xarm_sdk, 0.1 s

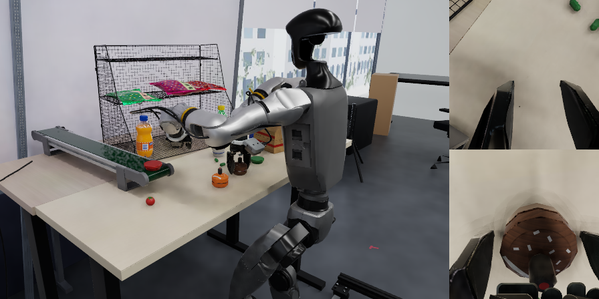R 224 28 18, -1 1 -100, 14 99 1, 70. L 344 170 104, 35 -61 -71, -87 -49 -1, 35. Camera -401 902 443, 59 -75 -32, -78 -62 1
right.set_servo_cartesian([224.3, 28.4, 17.8, 179.5, -0.4, 172.0])
right.set_gripper_position(722)
left.set_servo_cartesian([343.8, 169.6, 103.6, -179.3, -45.0, -61.2])
left.set_gripper_position(359)

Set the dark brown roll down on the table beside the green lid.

right.set_servo_cartesian([224.4, 28.4, 17.8, 179.5, -0.4, 172.0])
right.set_gripper_position(729)
left.set_servo_cartesian([343.7, 169.6, 103.4, -179.3, -45.1, -61.2])
left.set_gripper_position(372)
